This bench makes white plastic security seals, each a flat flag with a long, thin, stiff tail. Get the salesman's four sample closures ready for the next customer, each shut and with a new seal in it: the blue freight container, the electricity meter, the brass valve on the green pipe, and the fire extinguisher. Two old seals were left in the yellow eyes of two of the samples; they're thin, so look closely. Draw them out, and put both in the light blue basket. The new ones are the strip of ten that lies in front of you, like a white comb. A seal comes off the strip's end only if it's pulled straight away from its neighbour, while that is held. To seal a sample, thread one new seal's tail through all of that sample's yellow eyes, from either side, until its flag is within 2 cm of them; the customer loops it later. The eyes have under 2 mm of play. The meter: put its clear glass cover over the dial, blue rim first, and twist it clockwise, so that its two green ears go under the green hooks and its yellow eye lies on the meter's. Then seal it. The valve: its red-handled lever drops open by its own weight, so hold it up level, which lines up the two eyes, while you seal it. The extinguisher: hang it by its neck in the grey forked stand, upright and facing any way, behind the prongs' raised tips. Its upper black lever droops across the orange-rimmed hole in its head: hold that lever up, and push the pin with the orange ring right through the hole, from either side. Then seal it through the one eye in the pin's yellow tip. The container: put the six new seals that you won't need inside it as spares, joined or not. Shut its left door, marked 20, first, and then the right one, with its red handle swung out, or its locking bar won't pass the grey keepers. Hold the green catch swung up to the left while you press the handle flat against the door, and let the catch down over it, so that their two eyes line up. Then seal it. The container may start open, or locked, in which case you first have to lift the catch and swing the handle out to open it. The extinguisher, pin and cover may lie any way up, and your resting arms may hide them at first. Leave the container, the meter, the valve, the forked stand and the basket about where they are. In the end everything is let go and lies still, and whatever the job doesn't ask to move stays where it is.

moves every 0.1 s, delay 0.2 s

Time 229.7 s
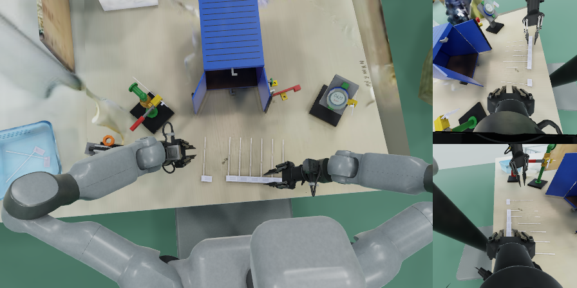C578 R546865293432573496501507600033e655741271 L482853320544586526513522403019e397730262

R536500501501503502500 L492485535511496497494
R535500502500503502500 L492486533510496497500
R535500503500503502505 L492486533510495497495e493511490
R535500503501503502505 L492486533511495497495e493513490
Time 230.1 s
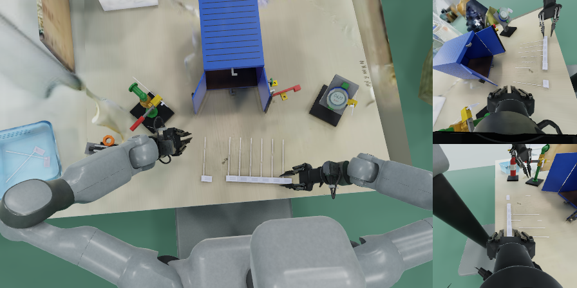C578 R560865292430571497502507600033e662743255 L479848333546579540519535409013e395732258

R532500503501504502500 L492488529510496498500
R519499504501504502500 L495493518506498499500
R507498505 L496494515504498498494
R501498504 L496494516505497498494
